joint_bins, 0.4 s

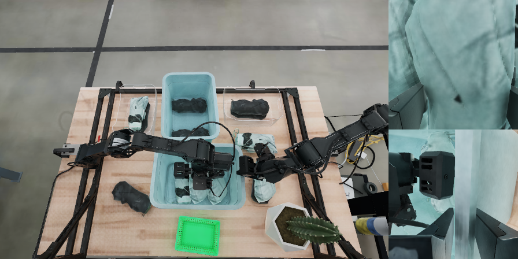R joints 25 70 51 -32 17 109, -88 -149 174, 3 68 -73, -2 -73 -68, 16. L joints -5 139 124 -76 8 83, -73 1 63, -14 2 -99, -1 100 2, 61. Camera -260 7 934, 41 1 -91, 0 -100 -1

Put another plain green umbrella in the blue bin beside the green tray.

128 128 128 128 128 128 0 128 131 125 134 128 130 64
